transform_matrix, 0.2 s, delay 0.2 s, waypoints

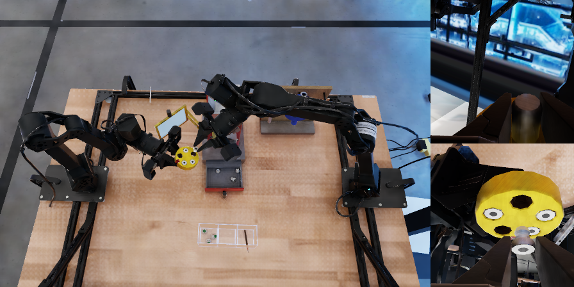R 44 72 251, -34 66 -67, -83 -55 -12, 13. L 25 118 181, -44 -90 0, 89 -43 -17, 16. Camera -308 19 1022, 43 1 -91, 2 -100 0
right matrix: 0.440 -0.829 -0.344 0.044 -0.512 -0.547 0.663 0.072 -0.738 -0.115 -0.665 0.251; gripper: 0.013
left matrix: -0.150 0.888 -0.435 0.025 0.075 -0.429 -0.900 0.118 -0.986 -0.168 -0.002 0.181; gripper: 0.016

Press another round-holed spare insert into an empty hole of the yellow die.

right matrix: 0.424 -0.835 -0.351 0.045 -0.510 -0.540 0.669 0.077 -0.748 -0.105 -0.655 0.239; gripper: 0.000
left matrix: -0.143 0.889 -0.436 0.025 0.073 -0.429 -0.900 0.118 -0.987 -0.161 -0.003 0.181; gripper: 0.000
